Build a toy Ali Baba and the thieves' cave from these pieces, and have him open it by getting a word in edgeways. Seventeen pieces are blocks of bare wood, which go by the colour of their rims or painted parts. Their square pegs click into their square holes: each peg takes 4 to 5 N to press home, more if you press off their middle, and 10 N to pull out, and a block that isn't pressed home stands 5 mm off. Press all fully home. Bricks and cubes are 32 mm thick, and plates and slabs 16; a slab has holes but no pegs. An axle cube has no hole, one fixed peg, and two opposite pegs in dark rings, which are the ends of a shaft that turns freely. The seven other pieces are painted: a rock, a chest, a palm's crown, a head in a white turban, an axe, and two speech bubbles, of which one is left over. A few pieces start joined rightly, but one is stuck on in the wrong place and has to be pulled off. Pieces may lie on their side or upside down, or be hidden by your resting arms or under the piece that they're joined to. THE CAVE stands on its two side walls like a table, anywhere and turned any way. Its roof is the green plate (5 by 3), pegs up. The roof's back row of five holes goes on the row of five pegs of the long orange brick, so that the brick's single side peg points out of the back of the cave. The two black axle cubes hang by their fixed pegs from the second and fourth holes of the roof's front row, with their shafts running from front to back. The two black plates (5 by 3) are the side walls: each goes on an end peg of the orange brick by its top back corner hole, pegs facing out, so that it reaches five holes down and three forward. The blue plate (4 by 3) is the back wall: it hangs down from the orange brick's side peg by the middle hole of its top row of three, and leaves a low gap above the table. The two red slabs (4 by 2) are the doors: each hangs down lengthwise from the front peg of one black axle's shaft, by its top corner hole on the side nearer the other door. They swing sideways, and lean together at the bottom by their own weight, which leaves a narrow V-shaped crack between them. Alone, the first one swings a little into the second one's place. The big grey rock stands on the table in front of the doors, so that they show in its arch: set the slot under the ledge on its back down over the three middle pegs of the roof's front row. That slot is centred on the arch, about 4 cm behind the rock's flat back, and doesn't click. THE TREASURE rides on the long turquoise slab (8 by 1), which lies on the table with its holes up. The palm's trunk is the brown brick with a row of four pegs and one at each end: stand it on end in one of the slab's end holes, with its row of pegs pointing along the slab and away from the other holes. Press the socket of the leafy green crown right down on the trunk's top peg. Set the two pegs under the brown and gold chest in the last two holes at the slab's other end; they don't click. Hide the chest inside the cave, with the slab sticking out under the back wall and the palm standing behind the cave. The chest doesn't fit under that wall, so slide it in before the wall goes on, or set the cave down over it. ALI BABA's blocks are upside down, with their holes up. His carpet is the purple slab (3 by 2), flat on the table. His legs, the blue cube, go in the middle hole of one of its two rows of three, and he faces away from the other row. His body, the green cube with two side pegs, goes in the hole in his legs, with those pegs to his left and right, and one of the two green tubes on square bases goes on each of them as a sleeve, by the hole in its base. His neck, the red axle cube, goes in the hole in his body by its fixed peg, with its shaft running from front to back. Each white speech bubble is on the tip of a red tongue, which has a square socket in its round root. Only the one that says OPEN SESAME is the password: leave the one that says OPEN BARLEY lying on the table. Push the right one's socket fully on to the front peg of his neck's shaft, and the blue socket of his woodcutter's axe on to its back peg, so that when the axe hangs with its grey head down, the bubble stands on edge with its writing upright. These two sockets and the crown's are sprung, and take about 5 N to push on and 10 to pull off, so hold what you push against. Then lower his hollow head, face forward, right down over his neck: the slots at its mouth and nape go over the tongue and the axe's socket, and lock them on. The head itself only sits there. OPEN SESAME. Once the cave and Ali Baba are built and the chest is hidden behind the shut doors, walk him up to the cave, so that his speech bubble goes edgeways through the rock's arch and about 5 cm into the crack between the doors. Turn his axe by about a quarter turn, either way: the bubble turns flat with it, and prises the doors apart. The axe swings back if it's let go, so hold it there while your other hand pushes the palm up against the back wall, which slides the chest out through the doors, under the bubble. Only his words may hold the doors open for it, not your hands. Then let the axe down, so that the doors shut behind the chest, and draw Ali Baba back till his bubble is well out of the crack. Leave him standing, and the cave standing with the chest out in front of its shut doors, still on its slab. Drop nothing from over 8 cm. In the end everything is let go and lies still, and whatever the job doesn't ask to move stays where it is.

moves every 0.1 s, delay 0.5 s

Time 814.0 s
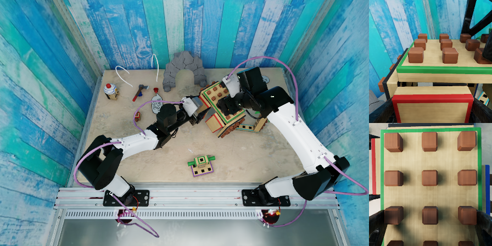C560 R536667370463576553582499557077 L517674375580502560558520421063

hold
L499500500500501500525
L499501500499501500525
L499500500499501500522
R502499501
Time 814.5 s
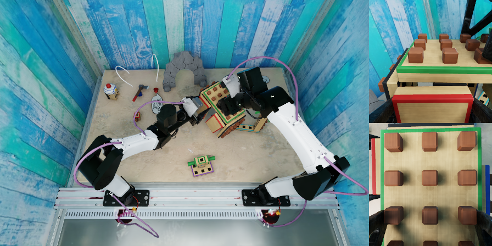C560 R536667370463576553582499558077 L517674374580502560559520422063

R502499501
R502499501
hold
R502499501
R502499501
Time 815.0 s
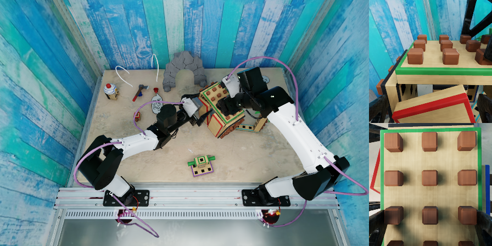C560 R535667370462576552581501559077 L517674374580502560559520422086

R502499501 L501501498
L501501498
L501501498
hold
L501501498
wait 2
L492500493
L484501486
L476501480
R500498501 L473500480
R500498502 L472505493498497502500
R500498502 L472511504495495504500
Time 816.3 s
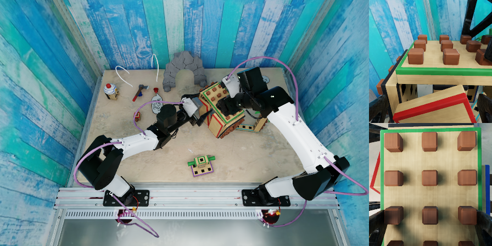C560 R535667370462576552581501559077 L517674374580502560559519421086

R500498502 L470519517491492506500
R500498502 L468525523488489507500
R500498502 L472525520489490506500
R500495503500503500490 L471525519488490506469
R500493504499505500490 L467523520488488506469
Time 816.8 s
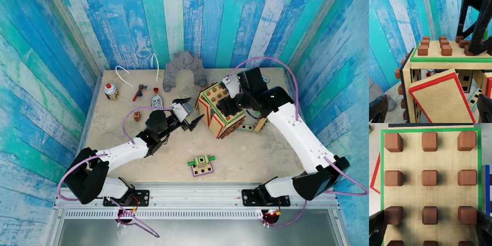C560 R535668369462577551581501559077 L507672368579500561560520422086

R500490505498507500490 L462523521488487506483
R499491506496509501490 L460523520488486505500
R498497507494510500490 L460523519488486505500
R497503507492511500490 L459523517488485505500
R497509507490513499490 L458524515488485505500
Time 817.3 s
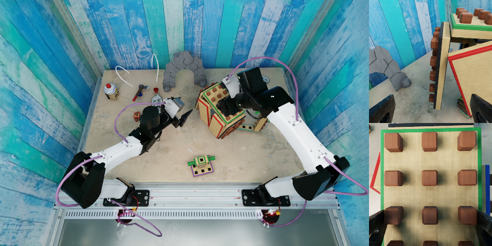C560 R535667369462577552581501558078 L495678375570513570568515429064

R498510507489515499490 L456524514488484504500
R499509508490517498490 L455524512488484504500
R500512509490518498490 L455525509488484504500
R501515509491519498490 L455527506487484504500
R502518508490519497490 L455528505487484505500
